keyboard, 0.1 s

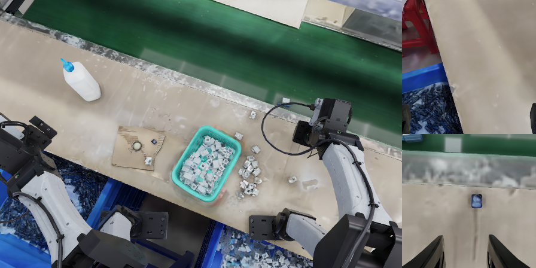R 332 743 233, 14 91 38, 95 -2 -31, 36. L -482 631 188, -62 58 53, 65 0 76, 97. Camera 814, 0 96 30, 100 0 0

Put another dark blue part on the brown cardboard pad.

R> d2 f2 w1
